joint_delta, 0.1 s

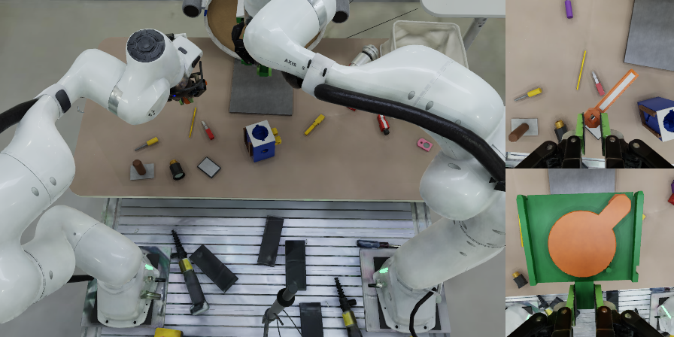R joints 25 3 24 -87 -4 92 52, 403 13 338, 8 0 -100, -4 -100 0, 20. L joints -27 -37 -2 -145 7 125 -41, 383 216 237, 32 -3 -95, 13 -99 8, 20. Camera -245 18 1165, 42 2 -91, 2 -100 -1

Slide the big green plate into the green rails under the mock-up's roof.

R509534505548480482514480 L500500500500500500500481
